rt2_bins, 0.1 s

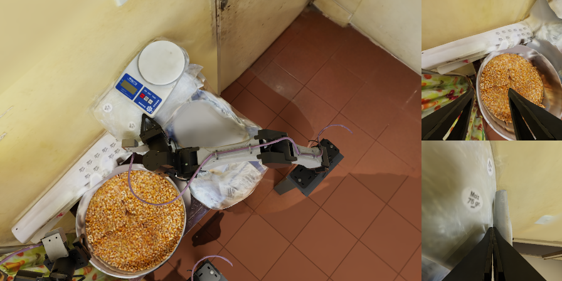R 479 30 278, 94 -33 -9, 10 1 100, 0. L 360 435 239, 53 -36 -77, -40 -90 14, 54. Camera 91 108 1303, 18 -16 -97, -70 -71 -2

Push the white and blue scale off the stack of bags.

0 128 128 128 128 128 129 255 128 128 128 128 128 128 101
